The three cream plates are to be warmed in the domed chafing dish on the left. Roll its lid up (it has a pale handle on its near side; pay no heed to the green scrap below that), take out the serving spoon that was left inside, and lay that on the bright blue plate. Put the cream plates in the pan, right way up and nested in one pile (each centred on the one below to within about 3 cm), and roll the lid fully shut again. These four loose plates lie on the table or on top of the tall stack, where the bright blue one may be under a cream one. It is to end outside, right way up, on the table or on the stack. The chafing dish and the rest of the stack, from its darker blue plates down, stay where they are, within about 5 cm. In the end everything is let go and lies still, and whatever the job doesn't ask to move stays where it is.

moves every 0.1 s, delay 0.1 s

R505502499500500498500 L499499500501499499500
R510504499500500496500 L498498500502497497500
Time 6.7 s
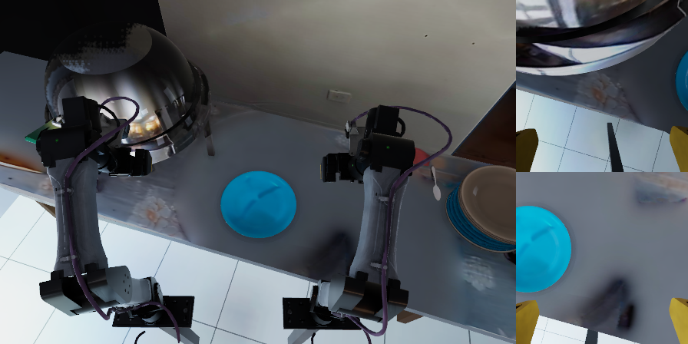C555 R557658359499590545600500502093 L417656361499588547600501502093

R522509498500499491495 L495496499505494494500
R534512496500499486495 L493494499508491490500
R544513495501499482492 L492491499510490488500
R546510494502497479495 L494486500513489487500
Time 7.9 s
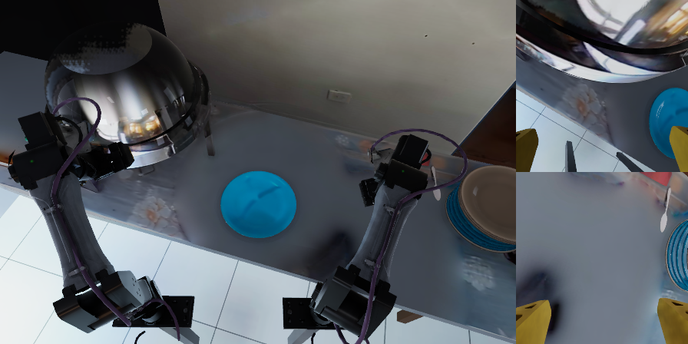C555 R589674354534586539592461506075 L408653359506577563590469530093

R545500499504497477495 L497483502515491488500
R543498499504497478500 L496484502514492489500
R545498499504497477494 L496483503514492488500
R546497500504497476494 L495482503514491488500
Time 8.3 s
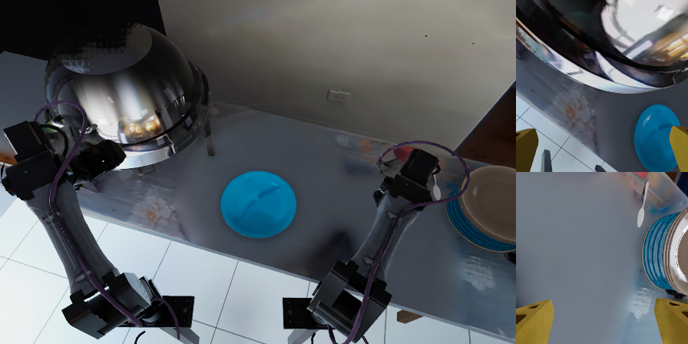C555 R600679353546580539584447509068 L406651358507571571583457536093

R543496499504497477500 L496483503514492489500
R545495500504497476495 L496482503514491489500
R547494501505497475495 L495481503515491489500
R544494501504497477500 L495482503514492490500
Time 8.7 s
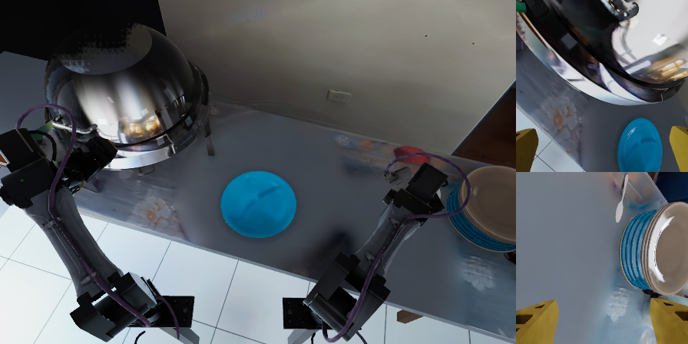C555 R612684350558571540574433511061 L403650358506564577572444541093

R545495501504497476494 L494483505514491489494
R548497503503497476494 L494483508515491489494
R544500502503497478500 L495484508514492490500
R545500502502497478495 L493483509515491490491
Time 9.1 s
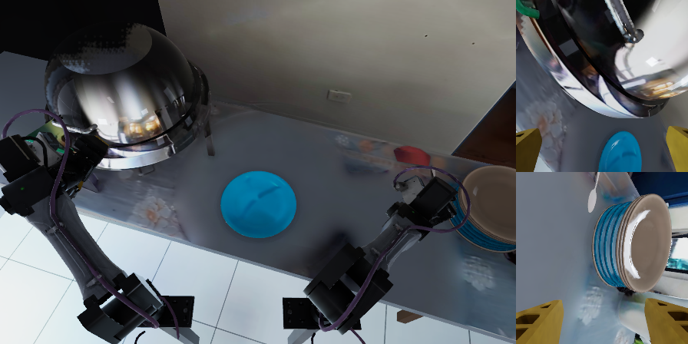C555 R625688348569560540561422512056 L401649360504556582560433543088

R546497503503496476495 L492482510515490490491
R543495505504496477500 L492482510515491491495
R543497505504495477495 L491481511515490491492
R543496505504495476495 L490480511516489490492
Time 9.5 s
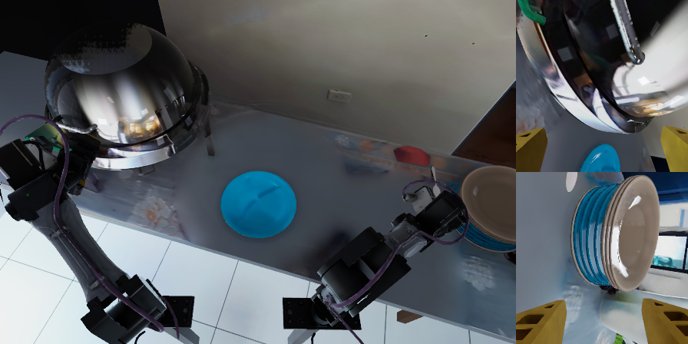C555 R637694346578549539548413515050 L398648362501549587547423543077

R538493505505495478500 L492481509514490492495
R533496505504495480500 L491480510515490492491
R528495507505495482500 L491480510515490492491
R526497507504496484500 L490481509514489493495
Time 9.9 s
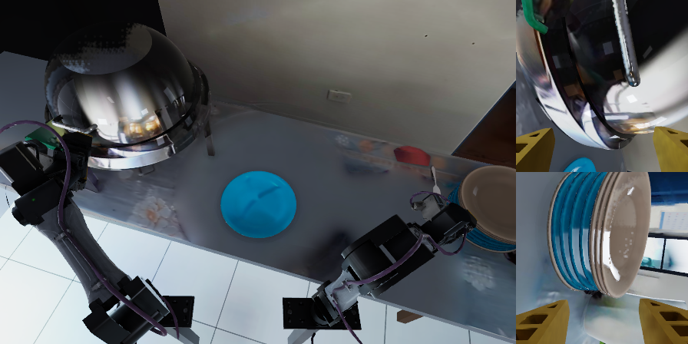C555 R648699346583538541535407516047 L396648365497541591532414540065

R520500506504497488500 L490481509513489493492
R515498506504497490500 L491480509513490495492
R512495506504497491500 L492481508512491496495
R511494505504498492500 L493482506511492497500
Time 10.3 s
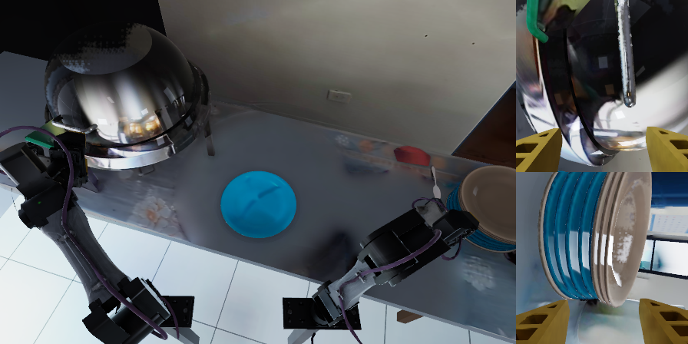C555 R652703347584533542529406516047 L393647367492535593519409536057

R509493504504498493500 L494482504510493499500
R509494504503498494500 L494482504510493498494
R509494504503499495500 L494482505510492497494
R508496504503499496500 L494482506510492497500
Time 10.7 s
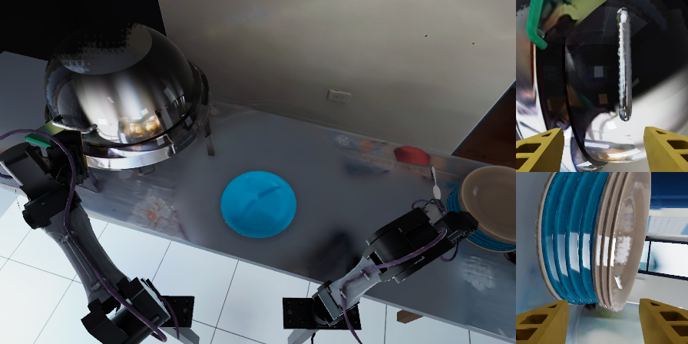C555 R653705348585531543527405516047 L391646369488532594510406533052

R508494503503499496500 L494483505510492498500
R508490503503499495500 L494484504510493499500
R507488503503499495500 L496484502508495501500
R507488503503499495500 L498483500507497502500
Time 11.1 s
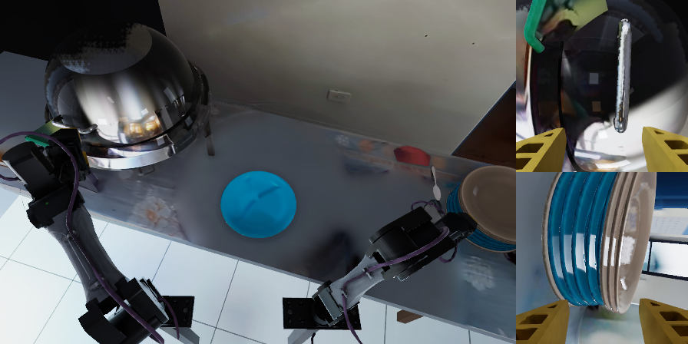C555 R653706348585532543527405516047 L390646371484529594503405530052

R507489503503499496500 L499482500506498504500
R507489503503499496500 L500483500506498504500
R506490502503499496500 L500484499505499504500
R505492502502499497500 L501486499505499504500
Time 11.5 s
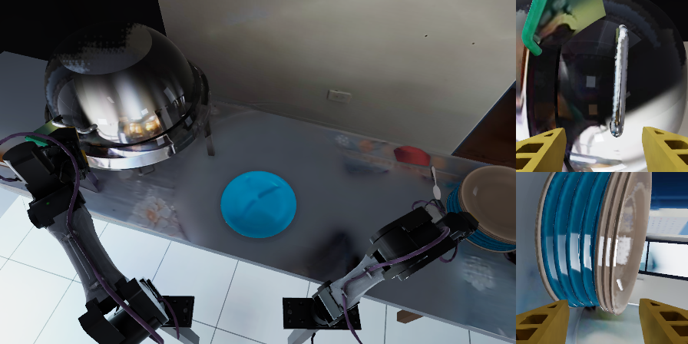C555 R654705348585529544525404514047 L390644371482526595503404527052

R502495501 L501491499503500503500
R501498501 L500495500
hold
hold
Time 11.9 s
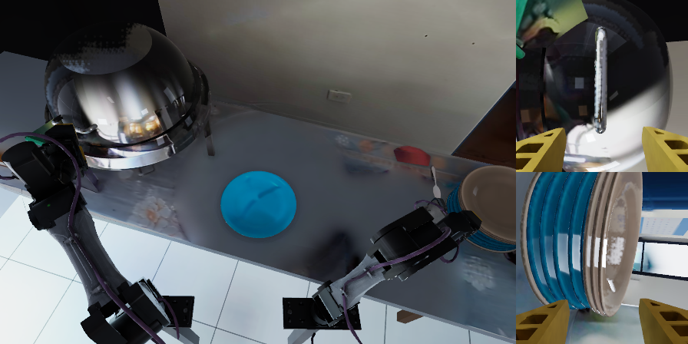C555 R655703349585527545523404513047 L390642370481523596505403524052

L500502501
L500502501
L500502501
L500502501
hold
L500502501
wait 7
R506502501 L498502504499500500500
R513503503 L497503509497500501500
R517506506 L494505518495500501500
R516510508 L492502524494499503500
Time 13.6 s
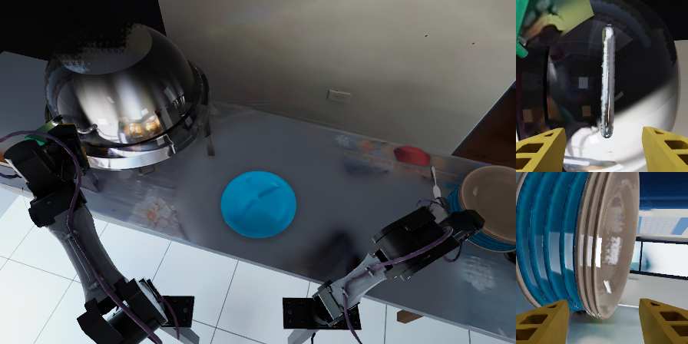C555 R659702349586525544522403512047 L389645374483526595505404528052

R514512509 L491499524494498504500
R514512510 L491499521494498504500
R512510509 L492499512496498503500
R510508507 L494498505497498502500
